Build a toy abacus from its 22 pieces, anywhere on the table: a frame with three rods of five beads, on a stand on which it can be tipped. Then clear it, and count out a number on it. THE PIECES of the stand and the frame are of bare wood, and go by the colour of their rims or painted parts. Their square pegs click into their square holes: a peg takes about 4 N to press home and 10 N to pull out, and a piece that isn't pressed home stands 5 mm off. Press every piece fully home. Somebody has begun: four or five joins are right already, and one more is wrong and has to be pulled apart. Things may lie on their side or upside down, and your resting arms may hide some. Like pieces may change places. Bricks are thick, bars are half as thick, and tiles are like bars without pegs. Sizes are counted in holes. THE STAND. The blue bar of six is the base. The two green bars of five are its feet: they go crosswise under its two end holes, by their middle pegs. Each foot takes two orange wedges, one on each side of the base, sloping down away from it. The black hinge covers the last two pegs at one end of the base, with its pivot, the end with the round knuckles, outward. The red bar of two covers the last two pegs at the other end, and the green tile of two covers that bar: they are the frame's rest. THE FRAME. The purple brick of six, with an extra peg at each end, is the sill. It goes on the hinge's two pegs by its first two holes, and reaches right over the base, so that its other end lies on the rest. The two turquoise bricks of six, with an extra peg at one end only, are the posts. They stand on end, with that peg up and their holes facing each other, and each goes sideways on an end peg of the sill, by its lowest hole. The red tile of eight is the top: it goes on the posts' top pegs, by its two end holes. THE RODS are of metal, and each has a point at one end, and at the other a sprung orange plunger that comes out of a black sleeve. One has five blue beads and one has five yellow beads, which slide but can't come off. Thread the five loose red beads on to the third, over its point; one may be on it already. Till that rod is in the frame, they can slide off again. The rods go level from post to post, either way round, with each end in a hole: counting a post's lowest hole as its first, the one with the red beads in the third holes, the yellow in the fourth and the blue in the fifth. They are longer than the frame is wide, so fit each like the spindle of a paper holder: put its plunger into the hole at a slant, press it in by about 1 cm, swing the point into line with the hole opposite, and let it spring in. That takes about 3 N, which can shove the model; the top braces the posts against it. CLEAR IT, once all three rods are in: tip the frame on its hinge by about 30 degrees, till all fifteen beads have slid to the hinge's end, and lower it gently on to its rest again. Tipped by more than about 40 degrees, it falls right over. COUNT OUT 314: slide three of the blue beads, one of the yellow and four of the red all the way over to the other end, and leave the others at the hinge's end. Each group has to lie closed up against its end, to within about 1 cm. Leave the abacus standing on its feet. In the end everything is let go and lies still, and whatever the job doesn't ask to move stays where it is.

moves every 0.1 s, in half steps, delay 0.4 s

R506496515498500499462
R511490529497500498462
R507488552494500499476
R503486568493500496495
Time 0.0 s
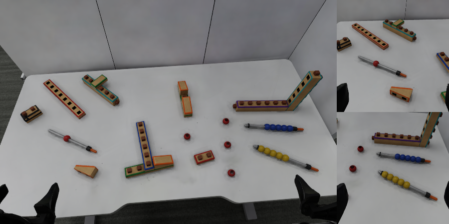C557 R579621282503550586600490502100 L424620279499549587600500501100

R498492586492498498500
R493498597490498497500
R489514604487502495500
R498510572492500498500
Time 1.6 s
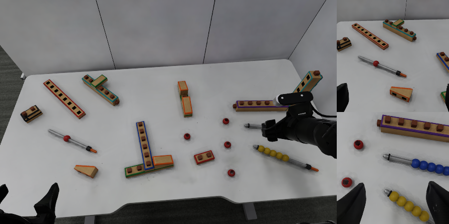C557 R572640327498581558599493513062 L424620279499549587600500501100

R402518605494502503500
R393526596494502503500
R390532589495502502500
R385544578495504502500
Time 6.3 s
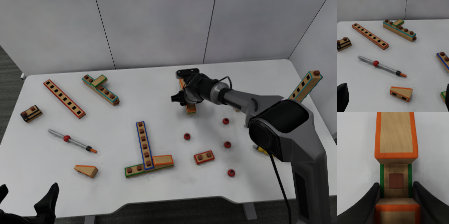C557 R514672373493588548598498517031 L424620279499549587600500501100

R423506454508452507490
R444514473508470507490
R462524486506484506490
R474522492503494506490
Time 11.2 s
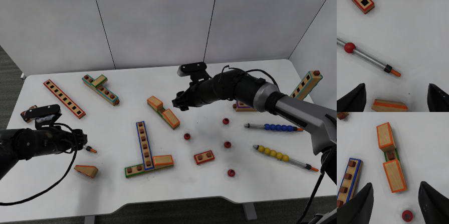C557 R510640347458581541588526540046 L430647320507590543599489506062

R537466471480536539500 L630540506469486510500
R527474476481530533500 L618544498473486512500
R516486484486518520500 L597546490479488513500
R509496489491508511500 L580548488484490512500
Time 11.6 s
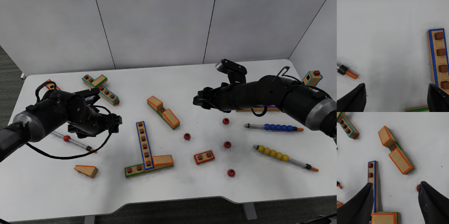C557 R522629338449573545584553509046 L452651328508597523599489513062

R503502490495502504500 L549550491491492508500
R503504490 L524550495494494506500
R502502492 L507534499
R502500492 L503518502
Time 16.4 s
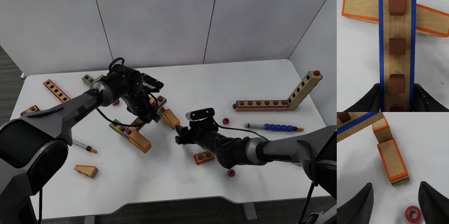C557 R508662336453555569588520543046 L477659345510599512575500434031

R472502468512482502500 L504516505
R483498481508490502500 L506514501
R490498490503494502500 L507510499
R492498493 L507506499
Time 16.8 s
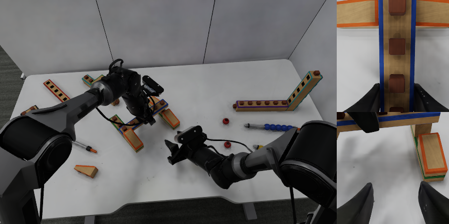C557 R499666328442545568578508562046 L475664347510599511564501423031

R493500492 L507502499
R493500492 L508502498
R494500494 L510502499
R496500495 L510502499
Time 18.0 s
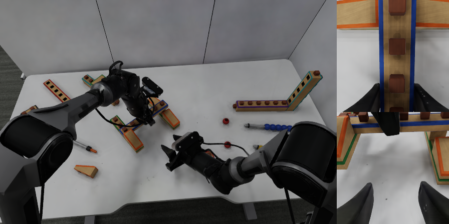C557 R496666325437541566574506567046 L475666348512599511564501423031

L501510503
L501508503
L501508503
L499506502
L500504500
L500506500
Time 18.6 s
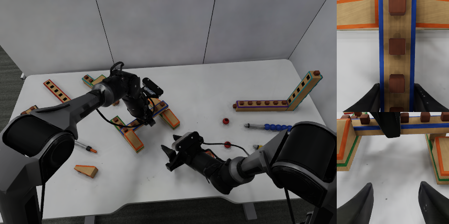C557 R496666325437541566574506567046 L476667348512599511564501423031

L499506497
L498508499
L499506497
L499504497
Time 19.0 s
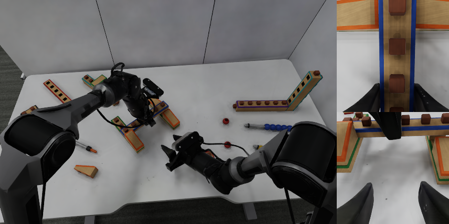C557 R496666325437541566574506567046 L476668348512599511564501423031

L499504497
L497504496
L497504496
L497502496
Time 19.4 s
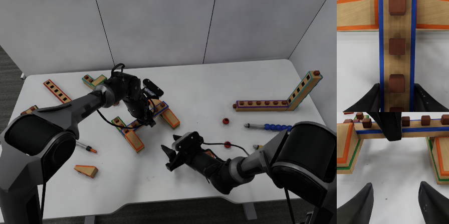C557 R496666325437541566574506567046 L476669349512599511564501423031

hold
hold
hold
L500502500
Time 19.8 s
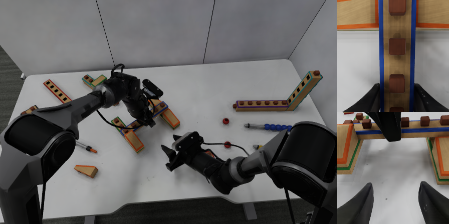C557 R496666325437541566574506567046 L475669348512599511564501423031

L502504501
L502512501
L503518502
L503518504
L503516504
L503510504
L503508504
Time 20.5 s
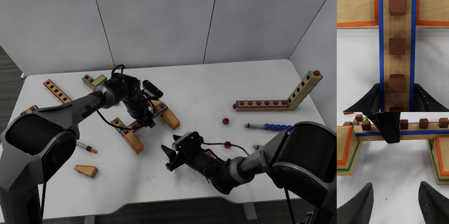C557 R496666325437541566574506567046 L475671348512599510564500423031

L503506502
L502506501
L502506501
L502506501
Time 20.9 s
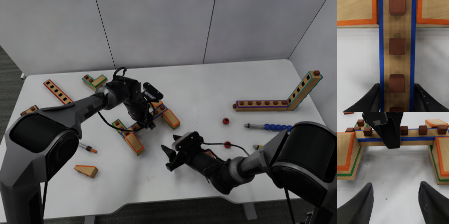C557 R496666325437541566574506567046 L475673348512599510564500423031

L501508498
L499508497
L497510496
L498510495
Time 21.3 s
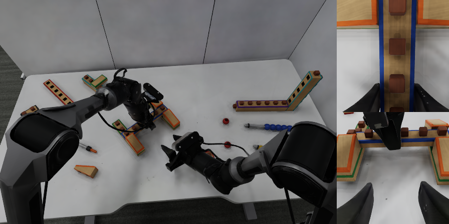C557 R496666325437541566574506567046 L475674348512599511564501423031

L499506497
hold
hold
hold
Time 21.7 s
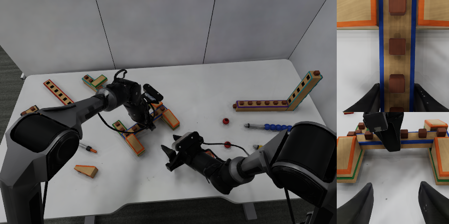C557 R496666325437541566574506567046 L475675348512599511564501423031

L496520491496500503490
L490538481491502504490
L479568460481502510490
L469598441470502517490
L470588444472502517490
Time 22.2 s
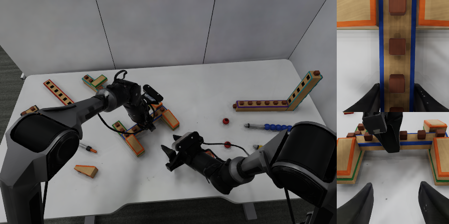C557 R496666325437541566574506567046 L475675348512599511564501423031

L472582448473502515490
L484548471486502508490
L494520490495500504490
L499506497499500502490
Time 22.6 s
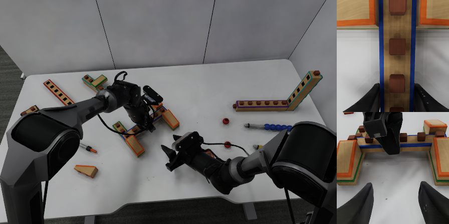C557 R496666325437541566574506567046 L475677348512599511564501423031

L503494504503500499490
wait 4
R515492518498506499500 L500500500500500500516
R530486536495512497500 L501500498500500500516
R553476557489518496500 L500500500500500500514
R570466572487522495500
R593454580485528494500
R610448582483532493500
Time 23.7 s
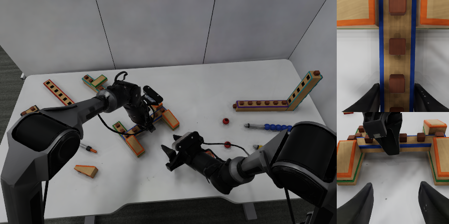C557 R497666325438542566575506566046 L475677348512599511564500423038

R630444575483534490500 L498474499
R642440566483534490500 L497450496
R650440548483534490500 L533434482503510495500
R655438535481534489500 L569426468507518488500
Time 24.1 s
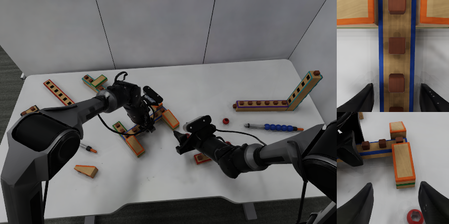C557 R509661336449549571583508555046 L475677348512599511564500423046

R659438516481536489500 L615438447512528479500
R660438501481536489500 L643454434515534474500
R659440479481536489500 L653470416514536471516
R657442467481534489500 L653482407515536469516
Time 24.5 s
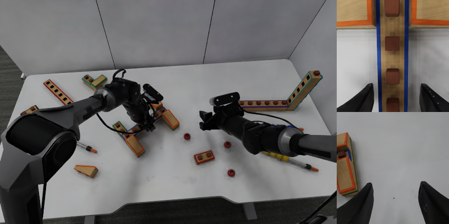C557 R532651346466558574593509536046 L477672346513599511562500422046

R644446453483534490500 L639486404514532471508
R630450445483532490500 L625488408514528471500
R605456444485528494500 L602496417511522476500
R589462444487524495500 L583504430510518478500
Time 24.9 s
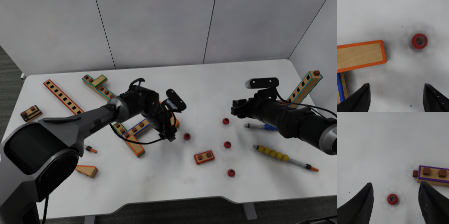C557 R558642347484567573599507515046 L499666335528595513546499411057

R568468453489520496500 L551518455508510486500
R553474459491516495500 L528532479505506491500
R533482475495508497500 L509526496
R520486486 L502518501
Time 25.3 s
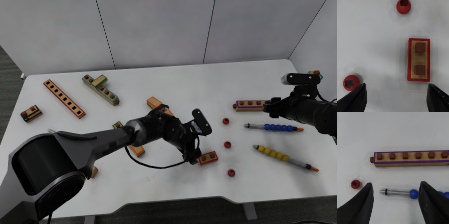C557 R578635339500573568600503497046 L519667319543589513531499405061

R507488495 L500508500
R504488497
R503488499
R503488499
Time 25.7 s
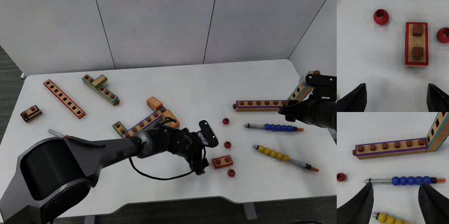C557 R585632333506577564599501489046 L523670315548587514527500404061

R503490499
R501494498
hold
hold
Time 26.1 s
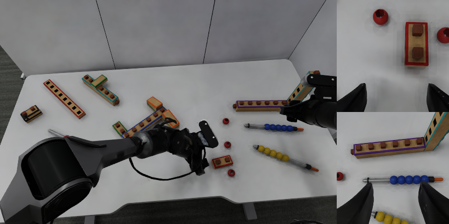C557 R586632333507577564599501489046 L524670315548586514527500404061

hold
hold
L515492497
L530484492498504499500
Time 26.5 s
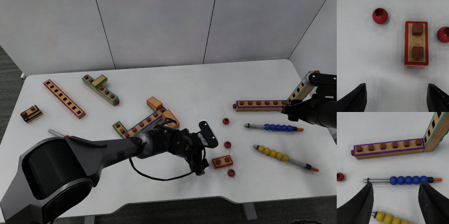C557 R586631332507577564599501489046 L524671315548587513527500404061

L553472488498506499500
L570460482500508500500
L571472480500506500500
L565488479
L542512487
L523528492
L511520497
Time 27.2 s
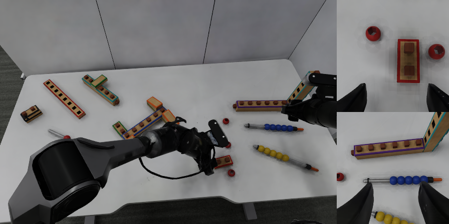C557 R586631332507577564599501489046 L531668313549586512524500403061

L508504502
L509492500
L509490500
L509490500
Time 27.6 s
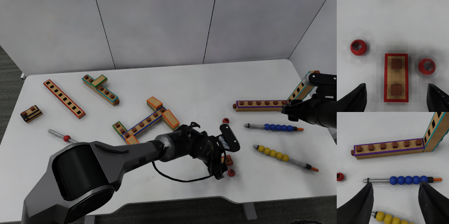C557 R586631332507577564599501489046 L537671311548587511523499403061

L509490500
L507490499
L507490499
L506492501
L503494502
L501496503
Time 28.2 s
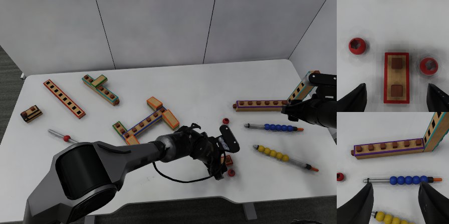C557 R586631332507577564599501489046 L537672311548587511523500403061

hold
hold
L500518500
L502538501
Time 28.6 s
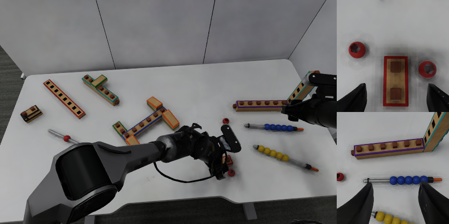C557 R586631332507577564599501489046 L538671311548587511523500403061

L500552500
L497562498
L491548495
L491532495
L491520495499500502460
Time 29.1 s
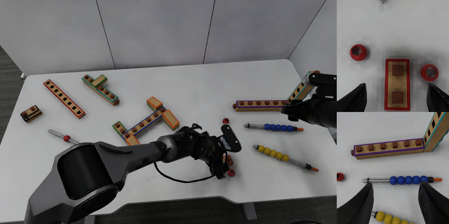C557 R586631332507577564599501489046 L539672312550586513524501403061

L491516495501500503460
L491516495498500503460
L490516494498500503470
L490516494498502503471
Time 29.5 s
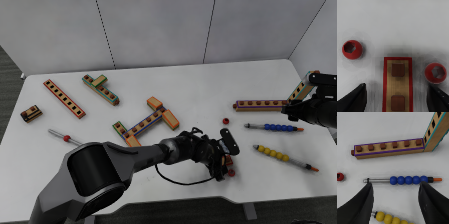C557 R586631332507577564599501489046 L539677312550586513524501403054

L490514494498502503471
L491514495
L491512495
L491512495
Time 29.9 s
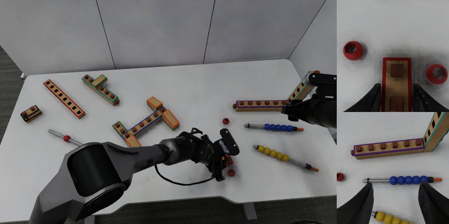C557 R586631332507577564599501489046 L540677312551585513524501403030

L491512495
L493510496
L493510496
L493512496
L493510496
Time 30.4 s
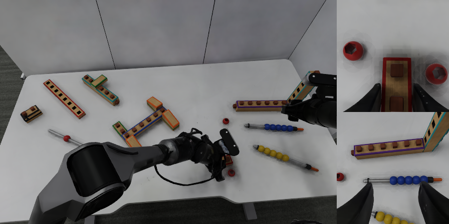C557 R586631332507577564599501489046 L540677312551585514523501403030

L493510496
L496508495
L497508496
L498480499
L500452500500500500490
L482432524498494499490
L468412553502488497490
L447404594504478493490
L430402624509470489490
L414410633509466489490
L406416635510464487490
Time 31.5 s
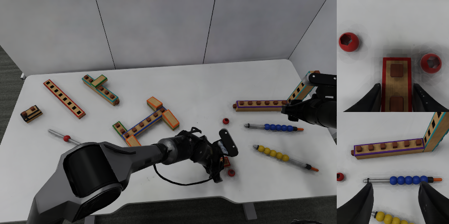C557 R586631332507577564599501489046 L536676311547588510522499403030

L396424627510466490490
L391428620510466490490
L394434606510468490490
L399436594512472491490
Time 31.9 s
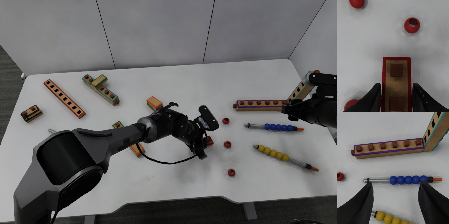C557 R586631332507577564599501489046 L522668328544588516537498407030

L414444580512476491490
L427448569512480491490
L452464553512486491490
L469478542511490492490
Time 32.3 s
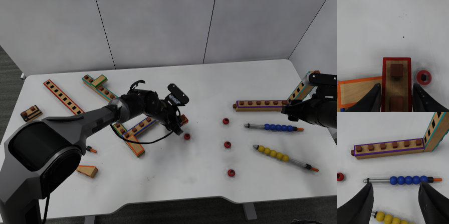C557 R586631332507577564599501489046 L501664345541588525554498416030

L489480533513494493490
L500478532514496492490
L504478530513496493490
L505480528513496493490
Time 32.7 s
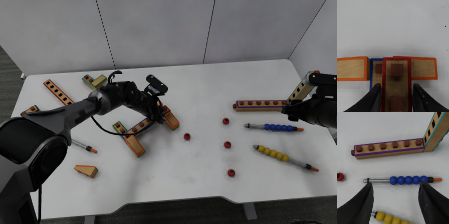C557 R586631332507577564599501489046 L488664353538588528563498422030

L506478526512496495490
L505478524512496495490
L505478524509496496490
L504478521509496496490
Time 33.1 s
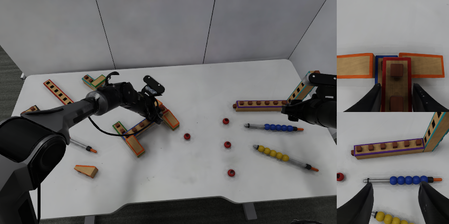C557 R586631332507577564599501489046 L487665354539587529563498422030

L504478521509496496490
L504478521509498496490
L504478521509498496490
L504480518507498495490
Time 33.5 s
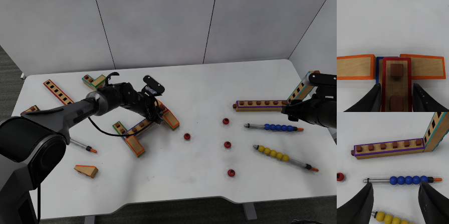C557 R586631332507577564599501489046 L487665354540587530563498422030

L506482515506498497490
L506484510
L505488507
L503492504
L502494501
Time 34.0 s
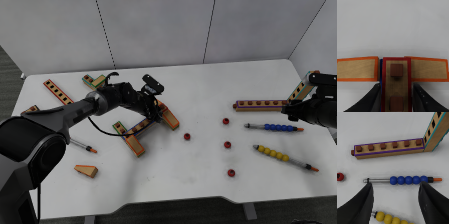C557 R586631332507577564599501489046 L487665355540586532564500423030

L500496500
hold
hold
hold
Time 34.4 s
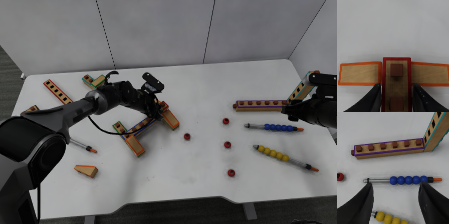C557 R586631332507577564599501489046 L487664357540585534564500423030

L497500501
L497504501497500501490
L496506503
L497508501
L497514498
L497518496
L498520495
L499520493
L499518493
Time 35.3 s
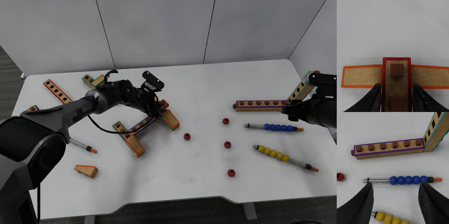C557 R586631332507577564599501489046 L487663358541584535564501423030

L499520493
L499520493
L499520493
L498518492
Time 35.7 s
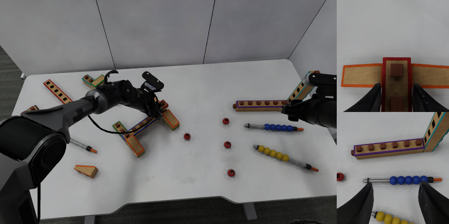C557 R586631332507577564599501489046 L487663358540585535564501423030

L498518492
L498516492
L498512495
L499506497
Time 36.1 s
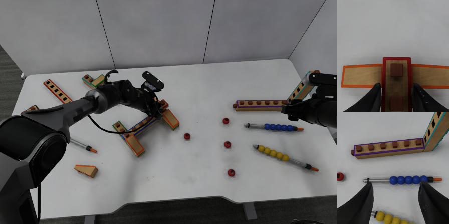C557 R586631332507577564599501489046 L487664358541585535564501423030

hold
hold
hold
hold
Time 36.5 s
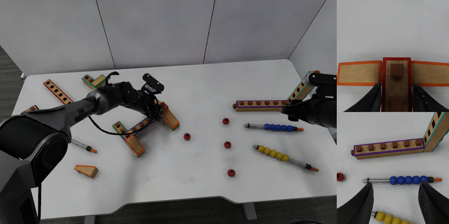C557 R586631332507577564599501489046 L487665357540585533564500423030

L501498498
L501500498
L500504500
L500504500
L500506500
L501508498
L499508497
L499510497
L499510497
L499508497
L498508495
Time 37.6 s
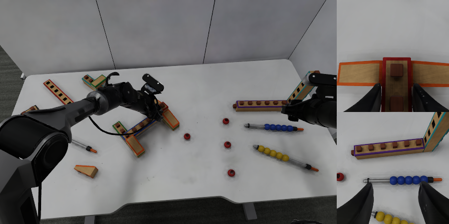C557 R586631332507577564599501489046 L487666357540585534564500423030

L498508495
L500506496
L500504496
L500504496
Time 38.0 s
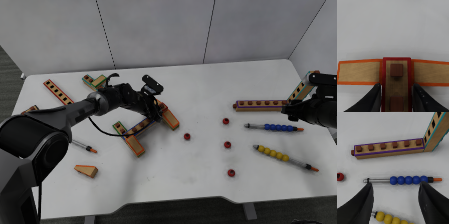C557 R586631332507577564599501489046 L487667357540585534564500424030

L500504496
L500504496
L500504496
L499502497
L501502498
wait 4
L498522487493502505490
L492546477486504508490
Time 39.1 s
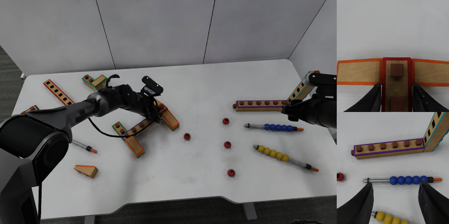C557 R586631332507577564599501489046 L486668357540585534564500423030

L482586451473508515490
L472624424460510521490
L474616428463510521490
L475602431465508517490
L487560463481502510490
L497522489495500502490
L500504500500498500490
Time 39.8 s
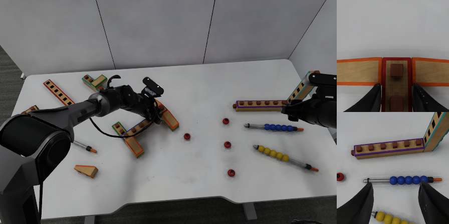C557 R586631332507577564599501489046 L486669357539586533563500423030

L502490508505498498490
L502494505
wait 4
R501498514496490491516 L501498503501498498516
R505496528491480483516 L501498503501498498516
R509494549485464469508 L501498503501498498514
R512498560477452459500 L503496504
R518504574471440449500 L503494504
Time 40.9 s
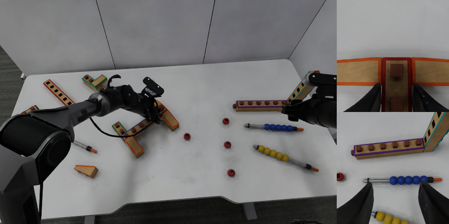C557 R586630333507576564599501489050 L486669357539586533563501423031

R520510582466430442500 L501496503
R523526586463422440500 L494474499500502500500
R524540584458418440500 L488454493
R523558577455416445500 L462440481496498503500
